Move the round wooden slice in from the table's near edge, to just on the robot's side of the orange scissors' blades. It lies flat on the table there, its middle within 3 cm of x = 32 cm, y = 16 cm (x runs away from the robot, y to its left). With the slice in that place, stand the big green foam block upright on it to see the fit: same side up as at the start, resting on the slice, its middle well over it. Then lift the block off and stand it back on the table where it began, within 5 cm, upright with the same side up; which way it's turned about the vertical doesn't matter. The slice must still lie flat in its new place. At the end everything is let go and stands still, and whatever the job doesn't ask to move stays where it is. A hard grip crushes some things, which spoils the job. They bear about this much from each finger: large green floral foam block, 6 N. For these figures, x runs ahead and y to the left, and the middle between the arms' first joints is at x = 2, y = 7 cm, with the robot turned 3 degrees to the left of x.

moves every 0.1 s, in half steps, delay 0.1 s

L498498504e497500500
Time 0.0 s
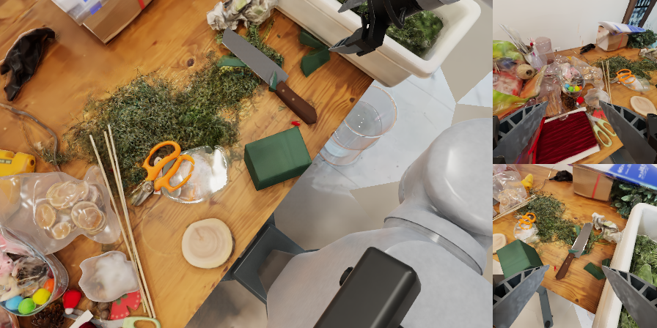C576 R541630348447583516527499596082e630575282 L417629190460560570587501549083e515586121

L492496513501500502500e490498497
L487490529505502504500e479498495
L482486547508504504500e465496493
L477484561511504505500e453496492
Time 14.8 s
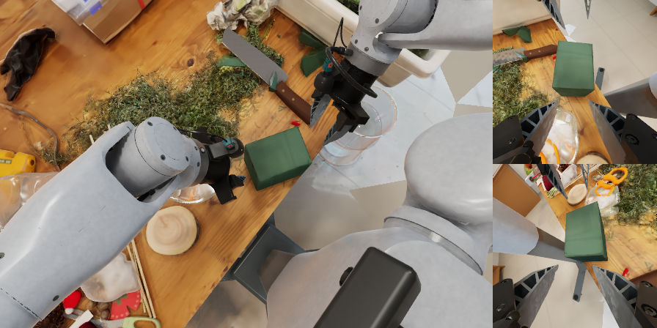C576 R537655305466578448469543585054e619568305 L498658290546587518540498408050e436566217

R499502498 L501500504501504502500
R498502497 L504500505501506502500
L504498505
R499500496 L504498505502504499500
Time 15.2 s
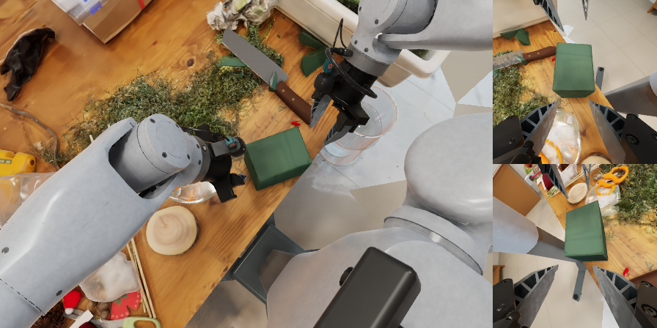C576 R537656305466578448469543585054e619568306 L499658291546587518537499407050e437566219

L501500504
hold
hold
hold
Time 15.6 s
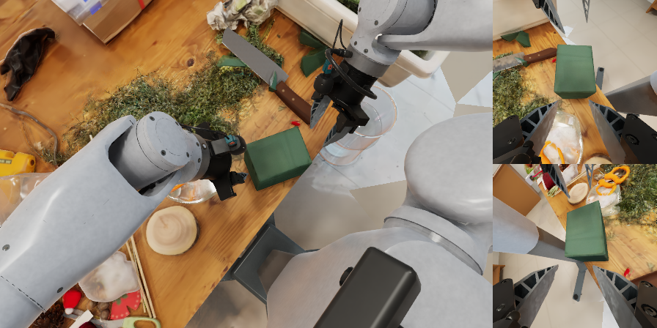C576 R537656304466578448469543585054e618568306 L499658291547586518536500407050e437567219

hold
R500512500 L502512499
R497524500 L504522499
R496530498 L506528498
R496530498 L504528499
R497530500 L504528499
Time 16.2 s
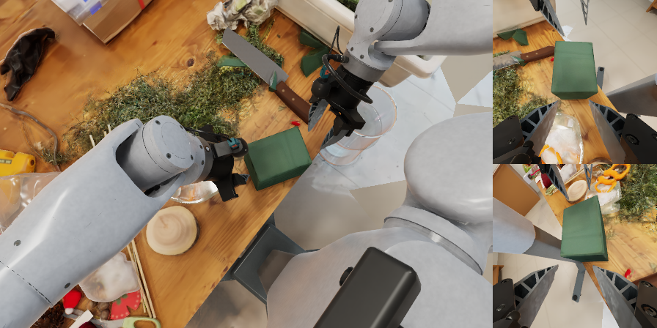C576 R537660304466578448469543585054e618570308 L500662291547586518535500406050e437568220

R499520498 L503518500
R499518498 L504516499
R497522500 L504520502
R496524498 L506524501
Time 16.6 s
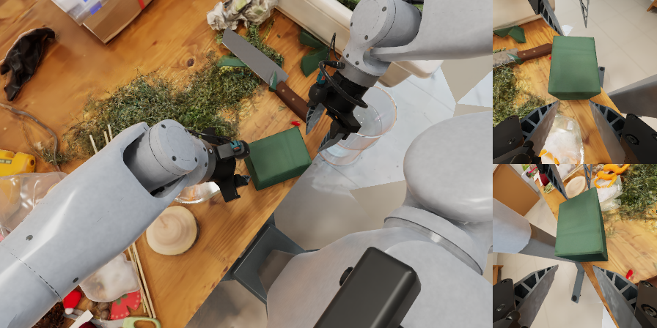C576 R536664304466578448469543585054e616571310 L501666292547586518535500406050e437571222

R493522497 L507522500
R489520495 L510518503
R486516495 L512514503
R488508494 L511508505
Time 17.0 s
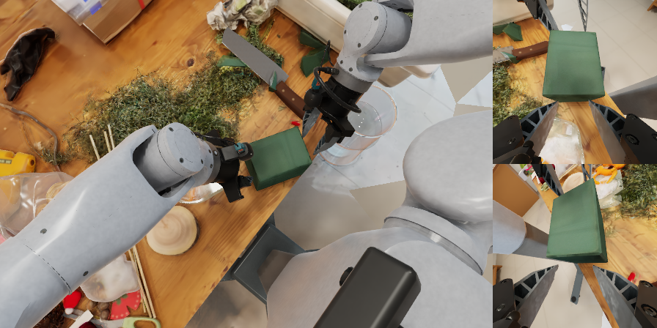C576 R535669304466578448469543585054e615573312 L502670292547586518535500406050e438573224

R489502495 L510504503
R490500497 L508500504
R490500497 L507500503
R493494497 L504494502
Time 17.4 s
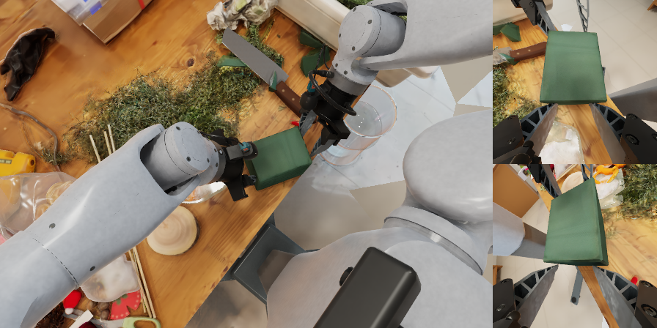C576 R533670303466578448469543585054e614574314 L504670293547587517535500406050e438574225

R494486499 L504488502
R494476499 L504476502
R494468499 L503468500
R493466497 L500466500
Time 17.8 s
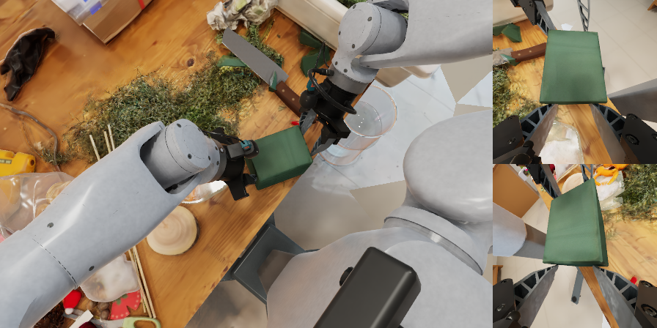C576 R533667303467578448469544585054e614574313 L504668293546587517535499406050e438573225

R490466497 L497466500
R488468494 L495466496
R485468493 L494468495
R489480495 L498480497
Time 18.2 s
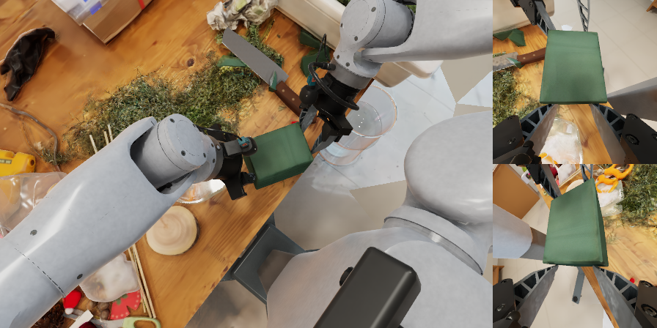C576 R532661302467578448469543585054e616572311 L503662292546587517535500406050e438569223

R493490497 L500490500
R496496498 L503494500
R496496498 L503494500
R496496498 L503496500
R496496498 L503496500
R498496497 L504496499
R498496497 L504496499
hold
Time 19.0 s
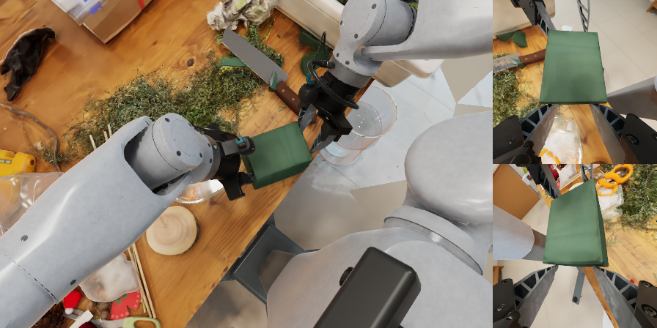C576 R531660302466578448469543585054e616572310 L502661292547587517535500407050e437568221

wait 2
R490494493 L494494495
R481490487 L485488489
R474490484 L479490485
R473492483 L478494484
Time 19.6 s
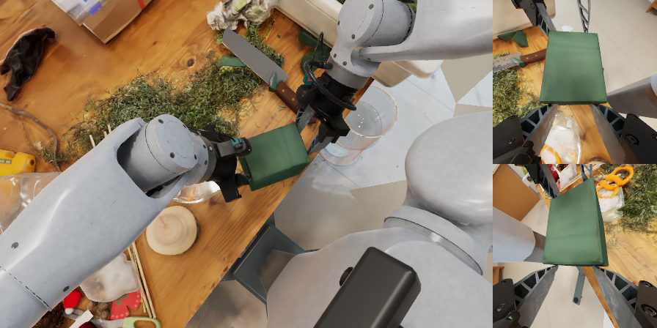C576 R529658300466578448470543585054e616573311 L500659291547587518536500407050e437567219

R473494480 L477498482
R473498480 L477500482
R472498481 L476502480
R470498480 L476500480
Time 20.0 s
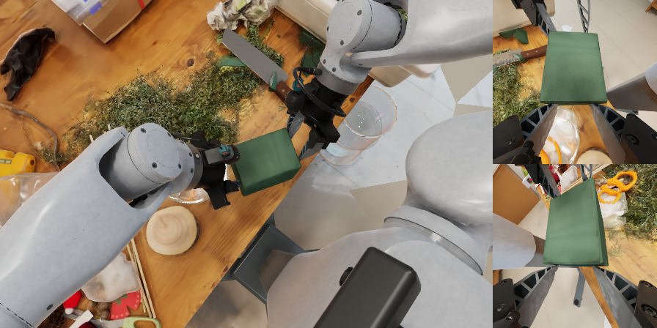C576 R524658297466578448470543585054e614575313 L495659287547587518536500407050e435566215

R470498480 L476500480
R473500480 L477502482
R473500480 L477502482
R473498480 L477500482
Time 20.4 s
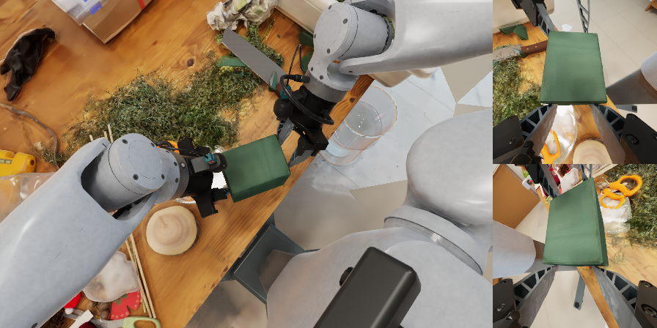C576 R519658294466578448470543585054e612578316 L490659284547587518536500407050e434565210

R472498481 L477500482
R472498481 L477502482
R472498481 L479502481
R473498480 L479502481
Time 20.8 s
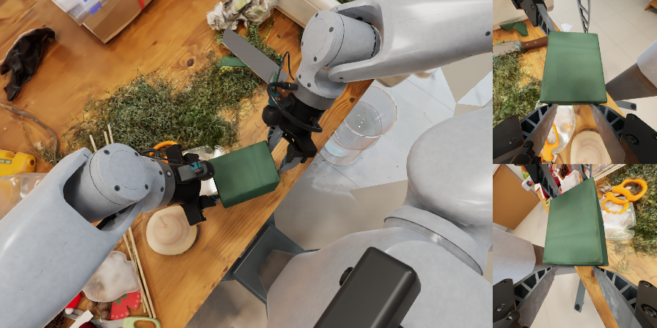C576 R514658291466579448470543585054e609581320 L485658281547587518536500407050e433565206

R473498480 L477500482
R472498481 L477500482
R472500481 L477502482
R472500481 L479502481
